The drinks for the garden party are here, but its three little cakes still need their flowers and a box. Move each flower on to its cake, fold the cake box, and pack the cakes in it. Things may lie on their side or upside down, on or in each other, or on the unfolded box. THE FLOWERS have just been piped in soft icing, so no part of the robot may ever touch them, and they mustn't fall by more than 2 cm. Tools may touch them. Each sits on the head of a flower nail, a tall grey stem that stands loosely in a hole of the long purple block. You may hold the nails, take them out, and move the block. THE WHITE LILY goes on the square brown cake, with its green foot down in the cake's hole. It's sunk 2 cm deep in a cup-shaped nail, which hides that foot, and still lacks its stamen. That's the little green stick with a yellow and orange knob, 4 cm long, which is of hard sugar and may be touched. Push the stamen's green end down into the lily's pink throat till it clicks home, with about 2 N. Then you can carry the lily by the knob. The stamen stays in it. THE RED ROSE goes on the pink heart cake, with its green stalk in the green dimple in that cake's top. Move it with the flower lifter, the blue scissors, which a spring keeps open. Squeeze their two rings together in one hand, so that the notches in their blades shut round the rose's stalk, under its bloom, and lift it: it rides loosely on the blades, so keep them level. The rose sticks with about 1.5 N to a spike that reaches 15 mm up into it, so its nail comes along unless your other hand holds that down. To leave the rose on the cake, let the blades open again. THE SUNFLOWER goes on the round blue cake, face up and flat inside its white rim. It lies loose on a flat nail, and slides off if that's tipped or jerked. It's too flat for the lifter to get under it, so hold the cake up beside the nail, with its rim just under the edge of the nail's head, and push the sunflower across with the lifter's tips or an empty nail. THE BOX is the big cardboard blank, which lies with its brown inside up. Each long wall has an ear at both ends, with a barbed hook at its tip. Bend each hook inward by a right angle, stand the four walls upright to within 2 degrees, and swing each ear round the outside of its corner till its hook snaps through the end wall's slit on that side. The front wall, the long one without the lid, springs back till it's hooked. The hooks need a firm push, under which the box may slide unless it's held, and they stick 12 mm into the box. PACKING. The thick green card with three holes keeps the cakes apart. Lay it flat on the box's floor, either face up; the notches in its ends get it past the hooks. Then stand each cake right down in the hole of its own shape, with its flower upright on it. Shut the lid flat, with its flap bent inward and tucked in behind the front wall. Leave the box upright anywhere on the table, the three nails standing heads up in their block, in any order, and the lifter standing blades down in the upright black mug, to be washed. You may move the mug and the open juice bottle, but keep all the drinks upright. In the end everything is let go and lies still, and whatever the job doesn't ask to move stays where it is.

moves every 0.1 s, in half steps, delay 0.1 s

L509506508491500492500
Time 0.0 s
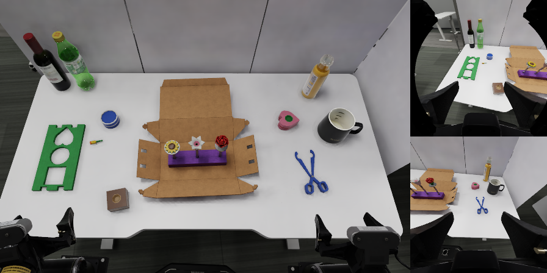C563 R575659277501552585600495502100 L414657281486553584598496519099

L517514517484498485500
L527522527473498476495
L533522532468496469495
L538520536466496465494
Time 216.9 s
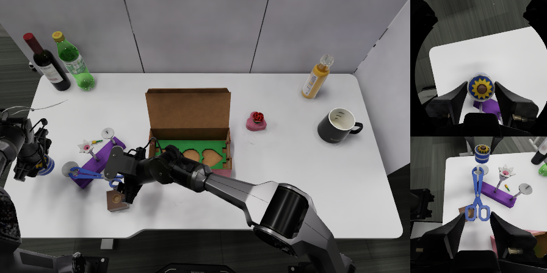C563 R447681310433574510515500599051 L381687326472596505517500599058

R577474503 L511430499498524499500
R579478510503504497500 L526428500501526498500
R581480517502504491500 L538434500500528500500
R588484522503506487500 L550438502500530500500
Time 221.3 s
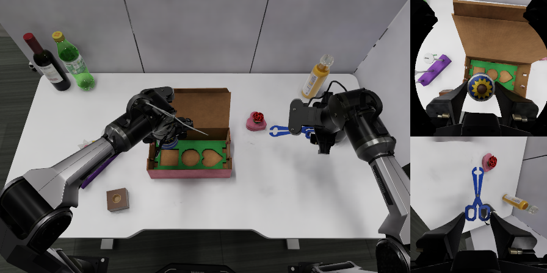C563 R574657335513594530514468594051 L478671336496596527599500514058

R574490510498504483500 L557516502500522500500
R574496510498502483500 L546528501501522498500
R578496514497502482500 L537542502501522498500
R592494520498504480500 L537556502501526498500
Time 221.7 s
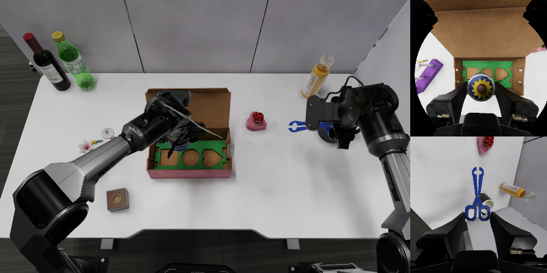C563 R586655336522593531513466593051 L485676337498596527600501503058

R574494516500502484500 L528550497501520498500
R576494517501502483500 L522552495501516498500
R581494521502502481500 L518554494501514498500
R589494523502502481500 L517558495500512500500
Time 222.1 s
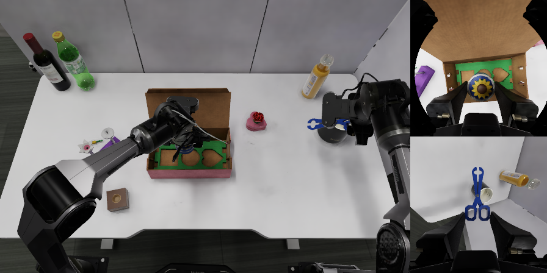C563 R598653338530590531511465593051 L488684338501596527600501494058

R573496520503502484500 L515548494498510499500
R563498517501502486500 L511544493498508499500
R556498517500502487500 L509542495
R554498515502502488500 L507542495
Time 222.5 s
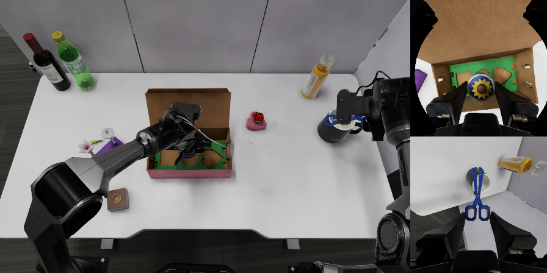C563 R607653341537587531510463592051 L489692338502596527599501489058

R548500513500502490500 L507538495
R542500511500500490500 L504530495
R534502509501500493500 L504524495
R531504509501500493500 L503522497
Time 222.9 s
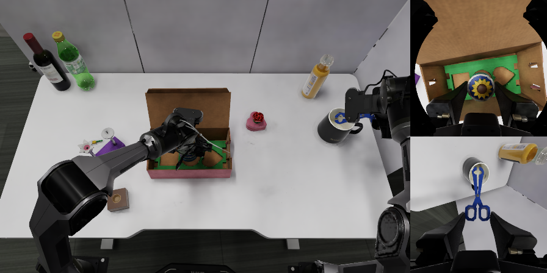C563 R613652342541586532508462592051 L489697337503596526599501488058

R528506510 L501520496
R528508510499500494500 L501520496
R528508510 L500520497
R523506506499502494500 L500516497
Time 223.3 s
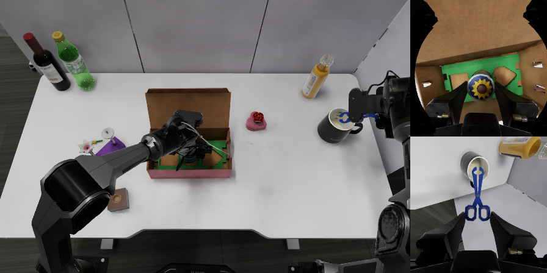C563 R616653343542585532508462592051 L490700337503597526599500488058

R518504507 L500510497
R513502506 L500506497
R510504503 L500504497
R509504505 L500504497
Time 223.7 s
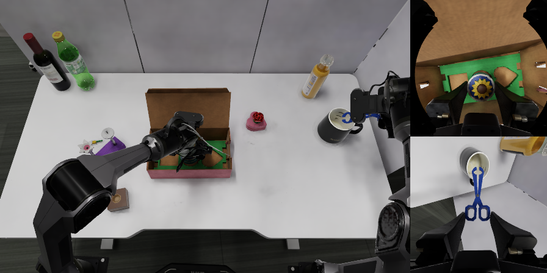C563 R617653343544584532507462592051 L490700337503597526599500488058

R509504505 L500504497
R509504505 L500504497
R509504505 L500502497
R509504505
R509504505
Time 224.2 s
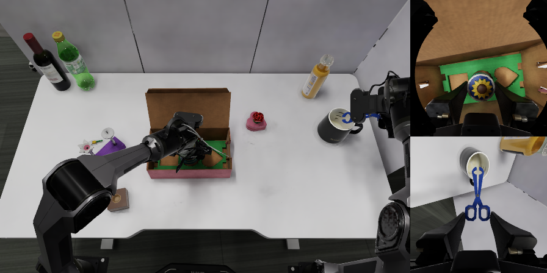C563 R617653343544584532507462592051 L489701337503596526599500489058

R507502503
R506500502
hold
hold
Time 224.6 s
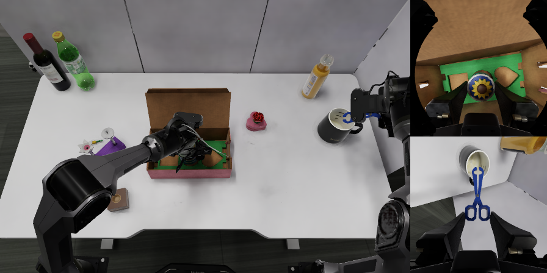C563 R618654344544584531507462592051 L489701337503596526599500488058

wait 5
R502514504 L500508500501502498500
R505528509 L501518498500506500500
R503546515 L502522501
R499564514 L502524501
R492570514 L499524502
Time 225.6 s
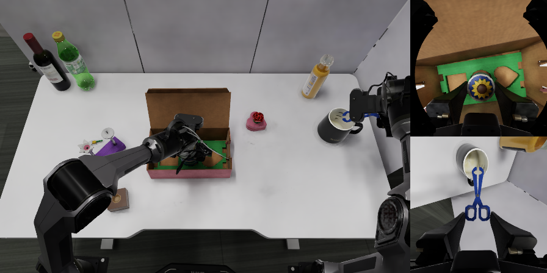C563 R619659346545584532507461592051 L490703337504596527599499487058

R488570511 L497524503
R489548507 L497518503
R487542507 L497516503
R485538509 L497520503
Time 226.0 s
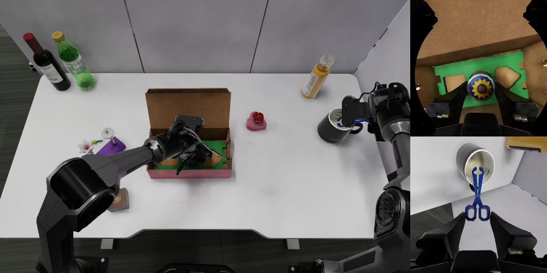C563 R619667347545584531509461592051 L490705337504596527599499486058

R484540507 L496520502
R485536506 L494516501
R486530504 L496510502
R488526503 L495508503
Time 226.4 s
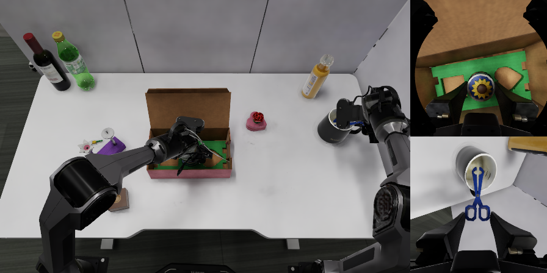C563 R618672348545583531509461592051 L490707337504596527599500486058

R488524503 L495508503
R486524502 L496506502
R486524502 L496506502
R487524500 L496506502
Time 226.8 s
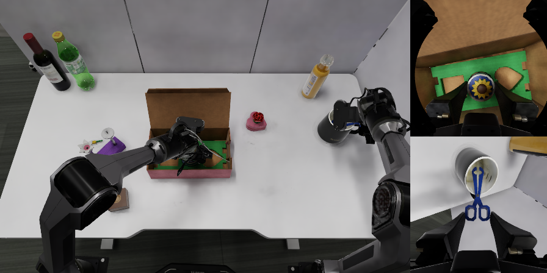C563 R617675349545583532508461592051 L490707337504596527599500486058

R488518498 L496506502
R490512497 L496506502
R490508497499496502533 L496506502
R490508497499496502533 L496506502
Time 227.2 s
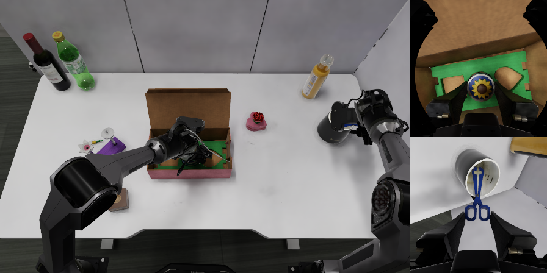C563 R617677349545583532508461592064 L490707337504596527599500486058

R494506498499498502520 L496506502
R494502498 L496506502
R495502496 L497504500
R495502496 L497504500
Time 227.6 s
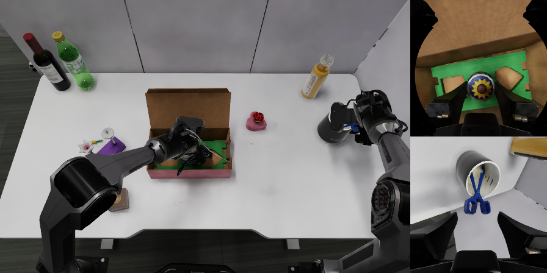C563 R617677350545583532508461592083 L490707337504596527599500486058

R494502498 L497504500
R495502496 L497504500
R495502496 L497504500
R495502496 L497504500
R495502496 L497504500
R495502496 L497504500
R495502496 L497504500
R495502496
R495502496
R497500497
hold
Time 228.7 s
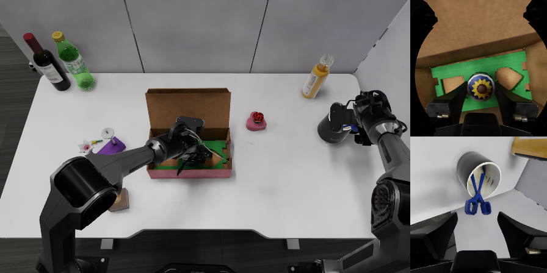C563 R616678349544584532508461592083 L490707337504596527599500485058

hold
hold
R494484495 L498502499500500500514
R488470490 L498502499500500500510
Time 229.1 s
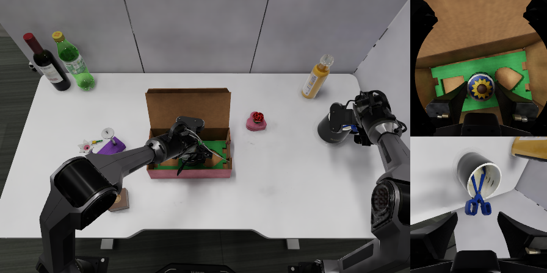C563 R616677349544584532507461592083 L490708337504596526599500486062

R473450483 L501498498500500500505
R461434479499502504500 L507488501
R464440484 L508484499
R450468498497506513500 L509484502
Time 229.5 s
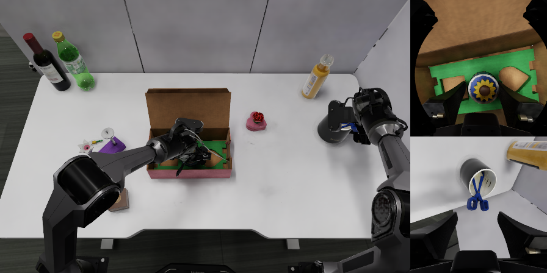C563 R610669347543585532508462592083 L489710337502597525599501486068

R434496509495510522500 L509482502
R425510517497512526500 L509482502
R421524521495514529500 L510482500
R422532524493514531500 L510482500
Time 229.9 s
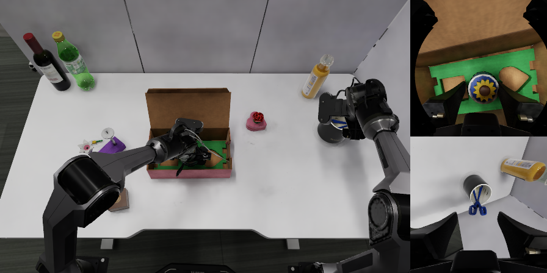C563 R599668349534590529516464592083 L489710337502597525599501486068

R423534525495514529500 L509482502
R423534525496516530500 L510482500
R420534526495516532500 L509482502
R423534525493516531500 L509482502
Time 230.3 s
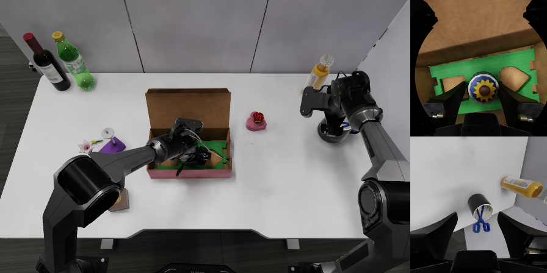C563 R587673353521594525527470591083 L489710337502597525599501486068

R420534526493514531495 L510468500
R419534527493514531495 L508456499
R420532526495514529500 L507446501
R419532527493514531500 L507420501505502497500
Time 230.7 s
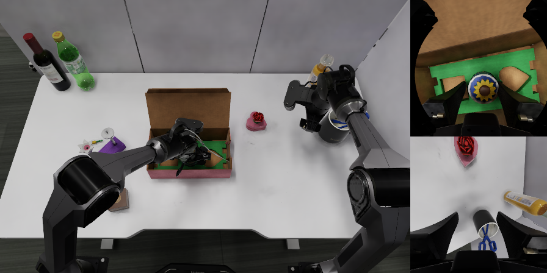C563 R574679357507597521537478590079 L489709337501597525599502486068

R419532527495516532500 L507400501507504495500
R420532526493514531500 L508390499505504494500
R420532526493514531500 L491398485503514497500
R419530527493514531500 L474410474500522497500
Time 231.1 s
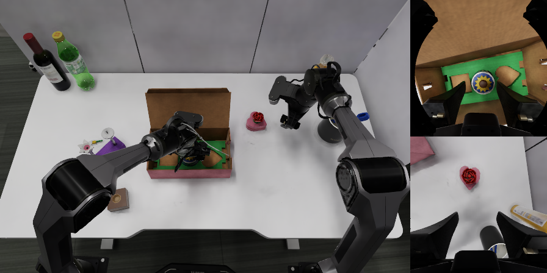C563 R562684361493598518546487588079 L488698337501597525598503483068

R425528527495514529500 L465424470498526499500
R426528525495514529500 L453438460497534500500
R426526528496514527500 L443448449495540503500
R447518524499510520500 L459460459496532502500
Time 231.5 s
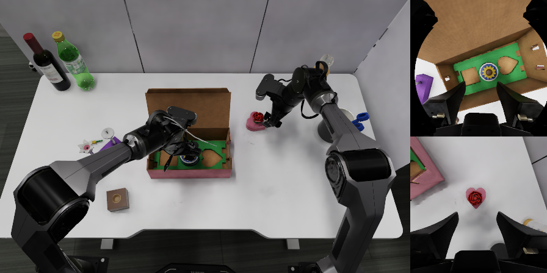C563 R550689364479597515553498585079 L479690332503598522594504466068

R469510519501508511500 L456462459496534502500
R489502514502506504500 L449464454496536502500
R497500513 L459466462499530502500
R500500510 L456472459499534502500
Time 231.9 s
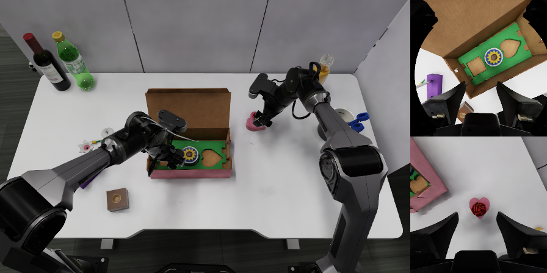C563 R546690366475596515555501584079 L471687326504598517586506449068

R500502510 L448476453496538502500
R501502508 L437484447495546503500
R501502508 L433490443495548503500
R501502508 L434500445495550503500
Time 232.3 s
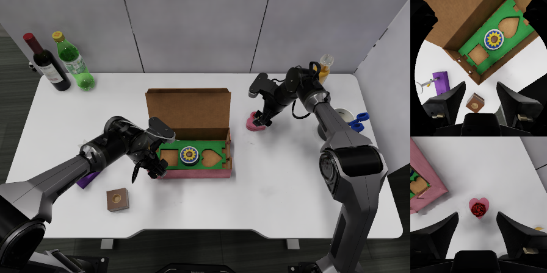C563 R546690366475596515555501583079 L460687319504599513573506432068

R501502508 L434506445495550503500
R501502508 L459500462497534500500
R499500507 L460506463497534500500
R499500507 L458510463499534502500
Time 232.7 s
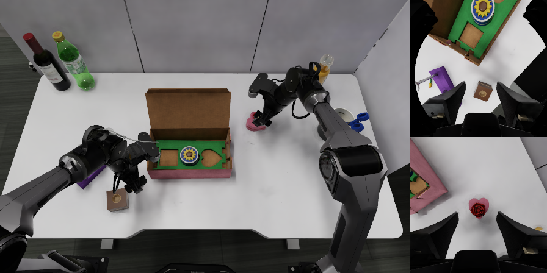C563 R546690366475596516556501583079 L450690312503600507556504417068

R499500504 L464508468500530500500
L468508472501530498500
L472506477501528498500
L472508477501526498500
